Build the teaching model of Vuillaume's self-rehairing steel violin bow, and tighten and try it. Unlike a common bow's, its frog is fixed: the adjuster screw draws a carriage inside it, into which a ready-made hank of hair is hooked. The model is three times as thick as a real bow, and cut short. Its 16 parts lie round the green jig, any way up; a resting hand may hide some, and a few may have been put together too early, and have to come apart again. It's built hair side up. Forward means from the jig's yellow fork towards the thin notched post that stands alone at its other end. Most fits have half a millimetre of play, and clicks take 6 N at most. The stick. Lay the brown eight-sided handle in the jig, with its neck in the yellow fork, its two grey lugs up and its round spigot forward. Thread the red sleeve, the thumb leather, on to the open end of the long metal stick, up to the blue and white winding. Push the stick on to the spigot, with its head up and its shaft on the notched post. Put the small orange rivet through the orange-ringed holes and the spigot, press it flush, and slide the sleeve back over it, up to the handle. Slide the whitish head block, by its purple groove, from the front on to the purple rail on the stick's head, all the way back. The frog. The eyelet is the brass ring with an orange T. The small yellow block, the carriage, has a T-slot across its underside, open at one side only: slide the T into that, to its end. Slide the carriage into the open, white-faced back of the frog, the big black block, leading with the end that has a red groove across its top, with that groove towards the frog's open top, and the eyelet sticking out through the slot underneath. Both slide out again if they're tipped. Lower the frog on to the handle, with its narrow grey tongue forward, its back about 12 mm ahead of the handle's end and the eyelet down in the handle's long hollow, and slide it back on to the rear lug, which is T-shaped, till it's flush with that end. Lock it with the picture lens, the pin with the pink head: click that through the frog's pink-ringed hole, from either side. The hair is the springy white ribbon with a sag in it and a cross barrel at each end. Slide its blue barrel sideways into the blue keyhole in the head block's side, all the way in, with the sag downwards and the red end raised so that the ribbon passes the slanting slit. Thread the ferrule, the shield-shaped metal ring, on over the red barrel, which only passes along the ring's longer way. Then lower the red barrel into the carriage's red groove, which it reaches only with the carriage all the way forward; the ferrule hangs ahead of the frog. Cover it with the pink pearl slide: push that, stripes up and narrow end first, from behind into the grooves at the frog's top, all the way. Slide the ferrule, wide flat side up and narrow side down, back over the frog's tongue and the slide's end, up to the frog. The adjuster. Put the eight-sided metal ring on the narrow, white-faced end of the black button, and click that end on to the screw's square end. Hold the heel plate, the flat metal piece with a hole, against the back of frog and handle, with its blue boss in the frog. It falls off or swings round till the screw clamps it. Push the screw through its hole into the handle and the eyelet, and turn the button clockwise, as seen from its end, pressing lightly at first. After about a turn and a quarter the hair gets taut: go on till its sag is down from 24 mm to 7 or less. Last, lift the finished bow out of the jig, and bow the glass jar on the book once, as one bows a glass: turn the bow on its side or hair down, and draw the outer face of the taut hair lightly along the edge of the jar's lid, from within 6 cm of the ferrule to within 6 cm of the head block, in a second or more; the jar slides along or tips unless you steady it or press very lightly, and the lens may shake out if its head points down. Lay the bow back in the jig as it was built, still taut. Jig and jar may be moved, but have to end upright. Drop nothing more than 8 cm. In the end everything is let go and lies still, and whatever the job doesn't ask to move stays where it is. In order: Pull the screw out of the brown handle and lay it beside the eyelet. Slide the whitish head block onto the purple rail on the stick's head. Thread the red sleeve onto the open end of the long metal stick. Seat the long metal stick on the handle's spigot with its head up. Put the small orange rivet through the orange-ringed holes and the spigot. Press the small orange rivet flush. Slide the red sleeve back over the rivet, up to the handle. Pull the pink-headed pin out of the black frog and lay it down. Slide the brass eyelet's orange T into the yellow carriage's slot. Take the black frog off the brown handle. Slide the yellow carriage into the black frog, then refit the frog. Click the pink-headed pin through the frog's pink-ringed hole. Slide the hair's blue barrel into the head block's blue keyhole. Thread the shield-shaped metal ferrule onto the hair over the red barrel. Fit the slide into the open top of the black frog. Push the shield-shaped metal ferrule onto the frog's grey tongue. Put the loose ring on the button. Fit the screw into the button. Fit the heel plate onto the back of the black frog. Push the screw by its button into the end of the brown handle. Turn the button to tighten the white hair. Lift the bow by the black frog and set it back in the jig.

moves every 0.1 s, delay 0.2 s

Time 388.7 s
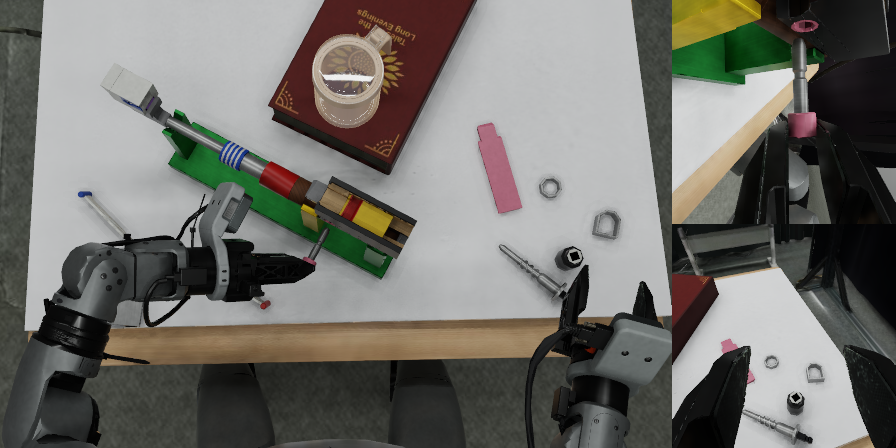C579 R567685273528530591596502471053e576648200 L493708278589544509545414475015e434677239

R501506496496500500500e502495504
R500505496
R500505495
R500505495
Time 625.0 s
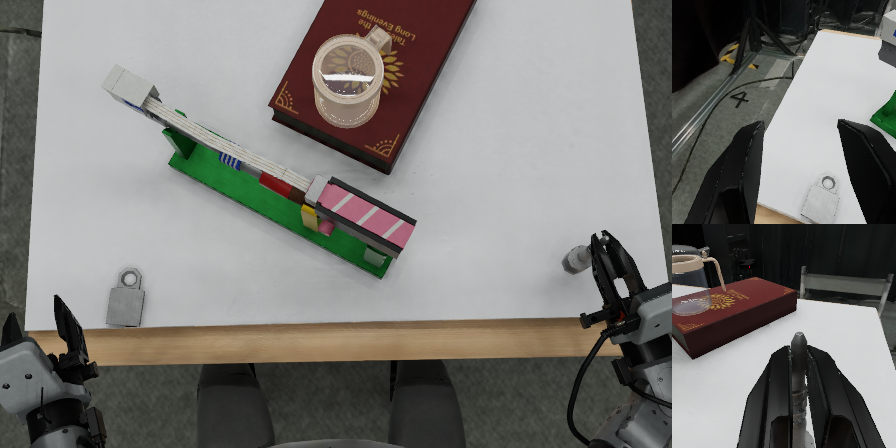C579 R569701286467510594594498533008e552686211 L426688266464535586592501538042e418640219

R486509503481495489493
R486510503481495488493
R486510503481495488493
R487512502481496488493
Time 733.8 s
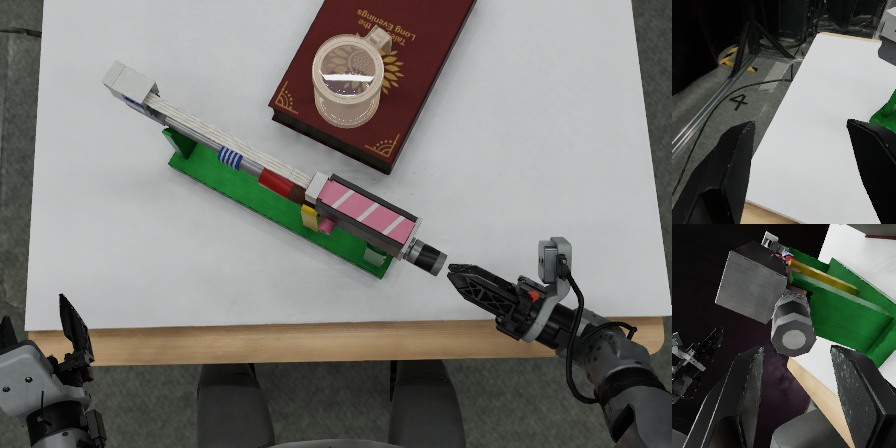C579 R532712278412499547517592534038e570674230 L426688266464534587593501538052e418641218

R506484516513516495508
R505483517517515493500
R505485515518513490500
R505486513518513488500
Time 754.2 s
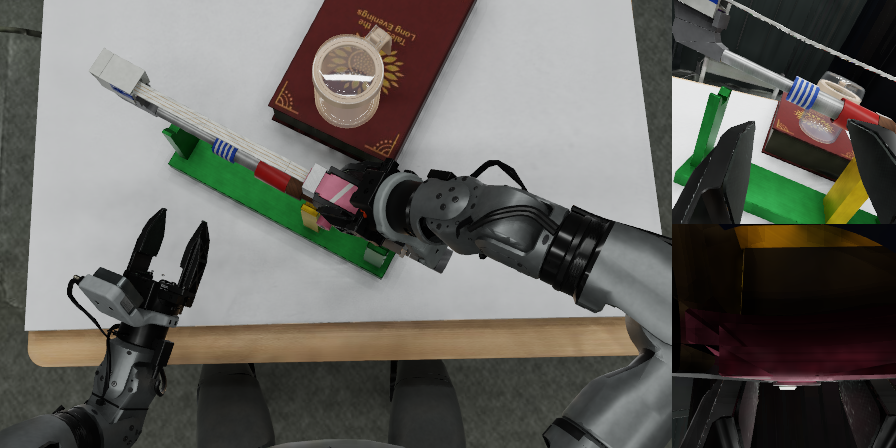C579 R499691295439574530453497412040e562641261 L459699291532490594585459467052e427674227

R494488505504499504490
R493488505504499504490
R493486507499502509490 L500498501
R492484508494506514490
R491482510490508518490
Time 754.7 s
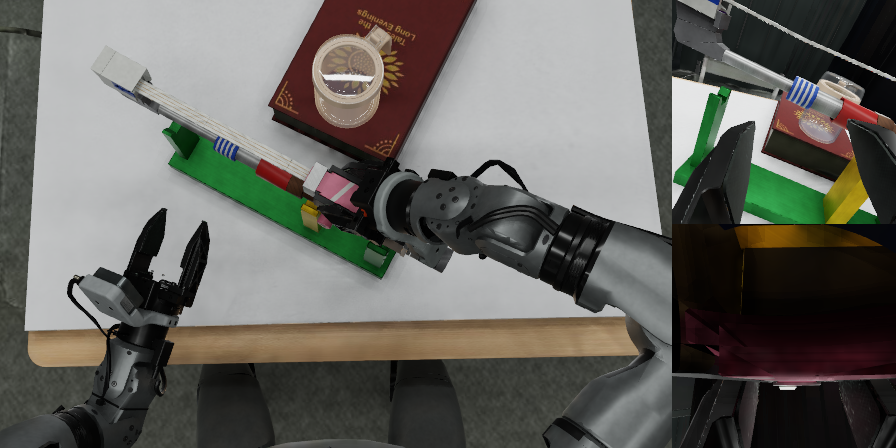C579 R499691295439573529453496412040e562641261 L459699291532490594585459467052e427674227

R492481512490509519490
R491480512490509519490
R491480512489509520490
R490480512489508520490
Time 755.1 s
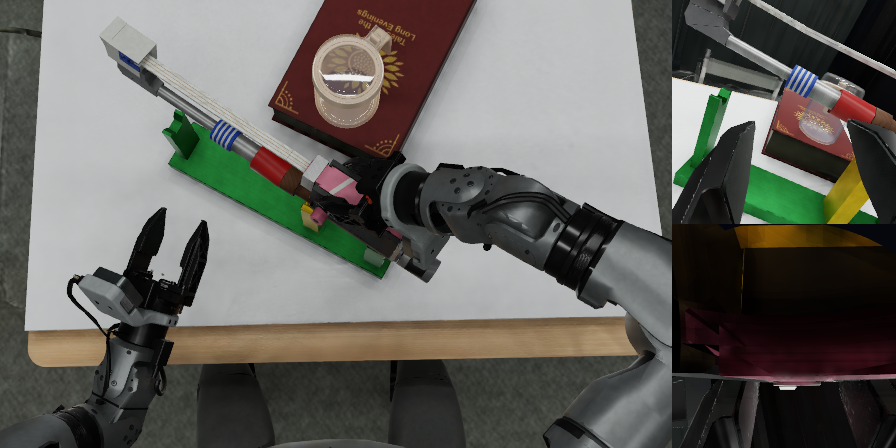C579 R498690297431567526445474420040e563643260 L459699291532490594585459467052e427674227

R490480512489508520490
R490480512490509520490
R491479512490509520490
R491479512490509520490
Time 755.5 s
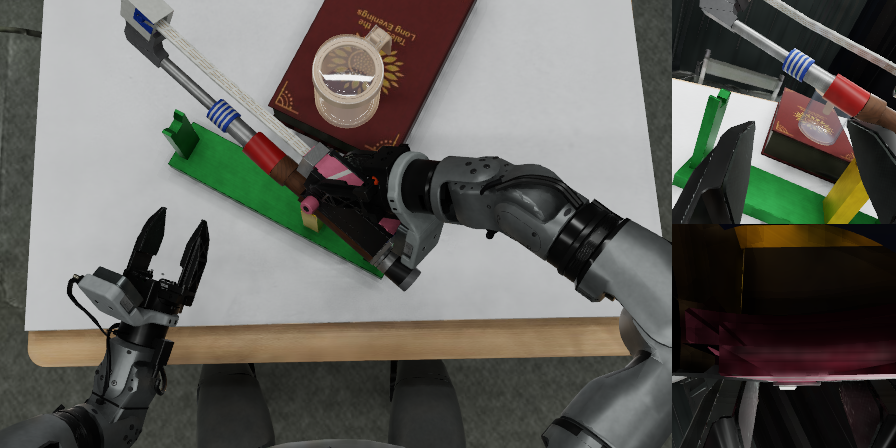C579 R497689299422559523443452433040e563646260 L459699291532490594585459467052e427674227

R491479513490508521490
R492480513489509521490
R492479513489509521490
R492479512489509520490
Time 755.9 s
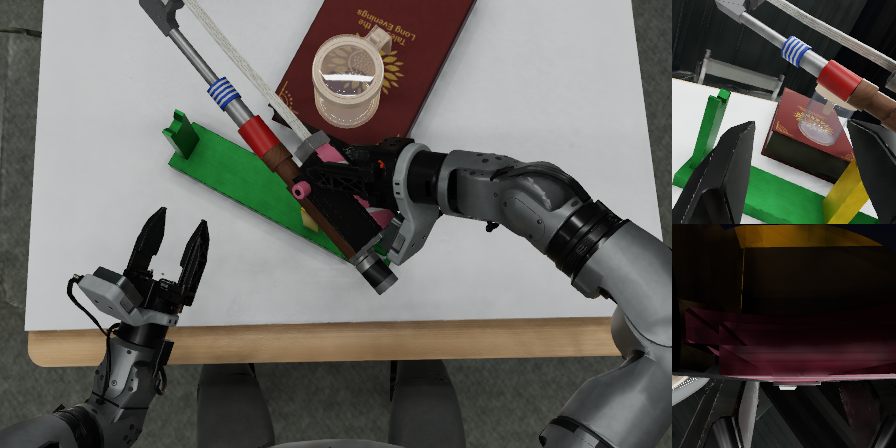C579 R496688301416548525446433449040e562649260 L459699291532490594585459467052e427674227

R492480512489508521490
R493481511489508521490
R493481512489508521490
R494481512490509521490
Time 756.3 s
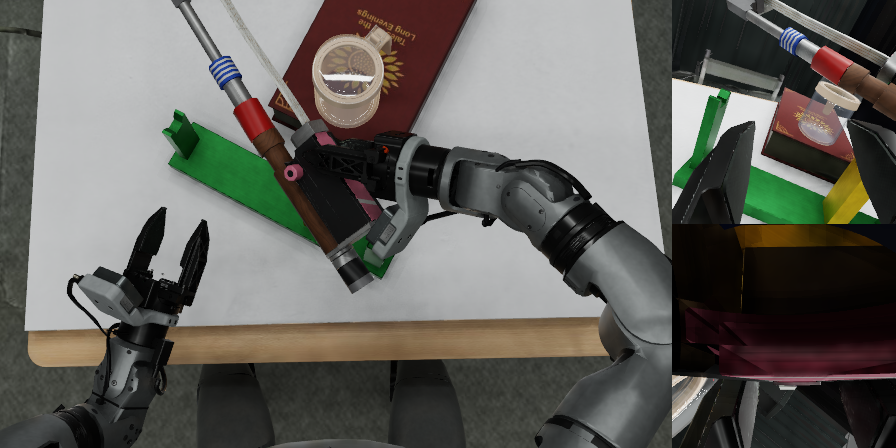C579 R494687304412539527453419465040e561652260 L459699291532490594585459467052e427674227

R493481512490509521490
R494482512489509521490
R494482513489509521490
R495482513490509522490
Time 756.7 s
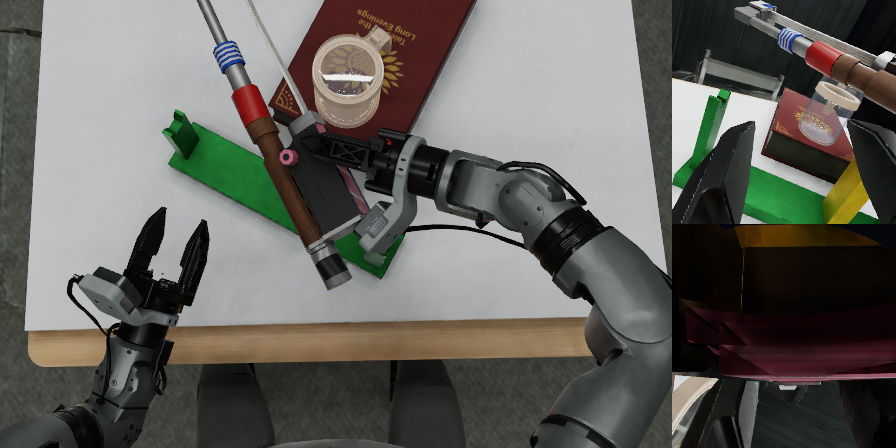C579 R493687307409527533467406486040e559657260 L459699291532490594585459467052e427674227

R495484511490509522490
R496485511489509522490
R496485511489509521490
R497486512490509521490
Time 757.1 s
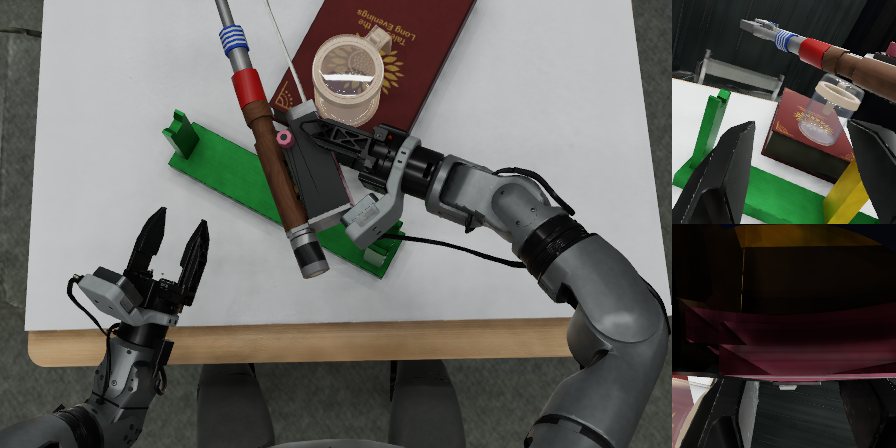C579 R492688309410516540485401505040e557662259 L459699291532490594585459467052e427674227

R496487511490509522490
R497488510490509521490
R498488509491508520490
R498487507494506516490
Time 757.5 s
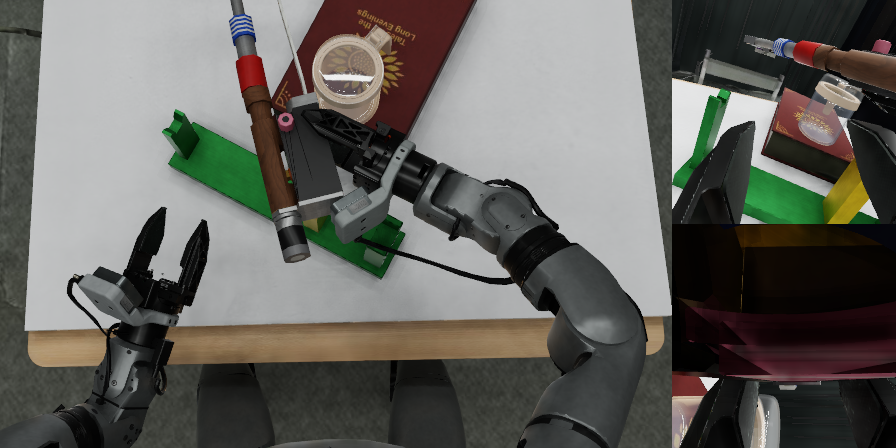C579 R491690312413508548501402519040e555666259 L459699291532490594585459467052e427674227

R497487507496505516490
R497488506495505516490
R496490505494505516490
R498488504497504513490
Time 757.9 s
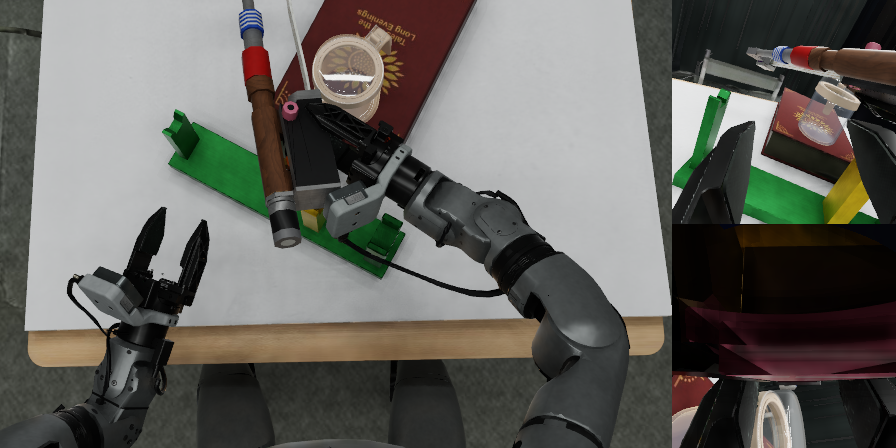C579 R491692314417503555516406529040e552669258 L459699291532490594585459467052e427674227

R498485503501501509490
R497483502503500507490
R496483500503499507490
R495482500503499507490
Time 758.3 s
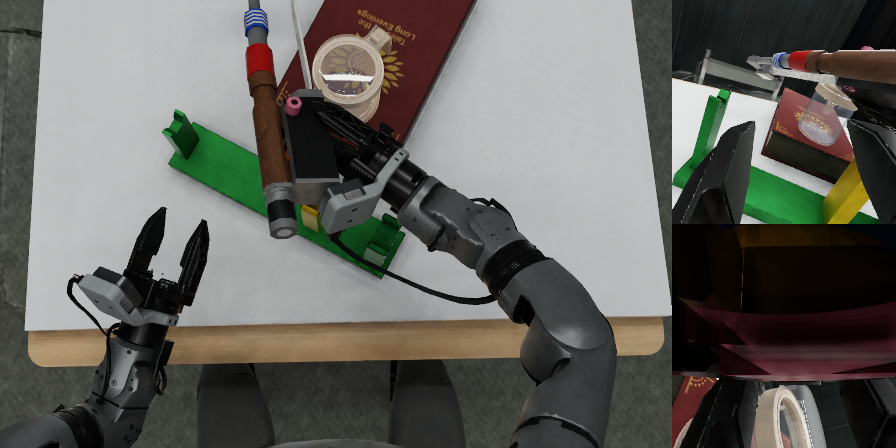C579 R491693315419501559524409534040e550671257 L459699291532490594585459467052e427674227

R495482500503499507490
R495483500503499507490
R495482500503499507490
R495483500503499507490
R496483500503499507490
R496483500503499507490
R497482500503499507490
R499482501503499506490
R500483501503499506490
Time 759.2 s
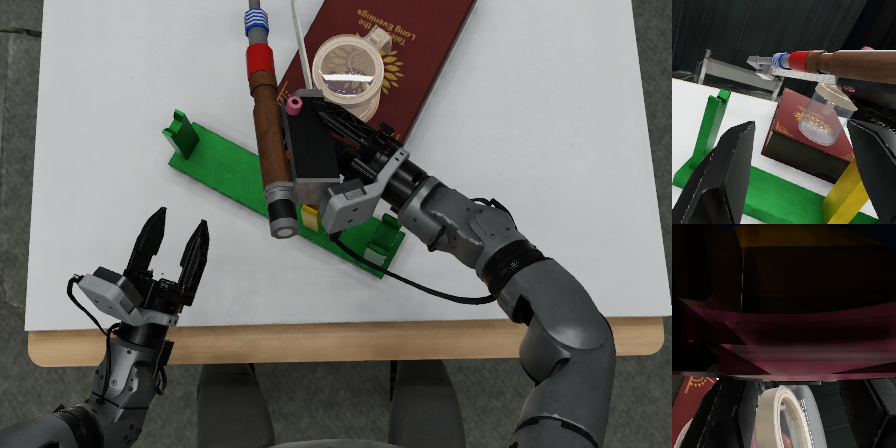C579 R491693315419500559524409534040e550671257 L459699291532490594585459467052e427674227

R500483501503499507490
R499483500503499507490
R501483501503499506490
R499483501503499506490
